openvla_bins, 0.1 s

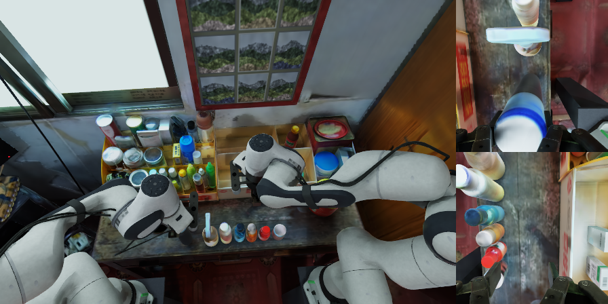R 103 170 1019, 2 55 83, -7 -83 55, 62. L -185 268 949, 0 54 84, 5 84 -54, 52. Camera 1179, -2 -55 -83

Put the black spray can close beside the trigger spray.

128 128 128 128 128 128 180 130 130 131 128 128 128 34
